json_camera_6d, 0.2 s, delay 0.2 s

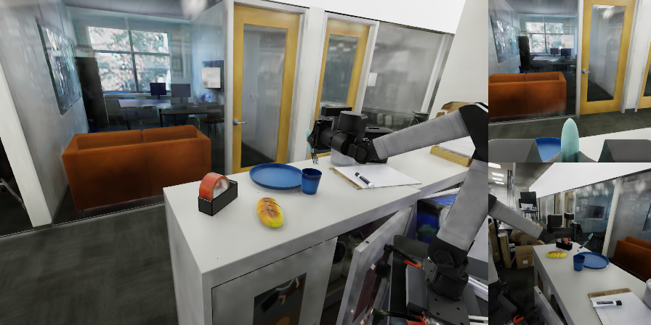R 246 -82 868, -29 -40 87, 96 -9 28, 17. Camera 434, 2 -93 -37
{"arm": {"position": [0.246, -0.082, 0.868], "rotation": [0.031, -0.914, -0.405, 0.957, -0.090, 0.276], "gripper": 0.017}}

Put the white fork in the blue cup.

{"arm": {"position": [0.245, -0.047, 0.881], "rotation": [0.038, -0.913, -0.406, 0.955, -0.087, 0.285], "gripper": 0.000}}
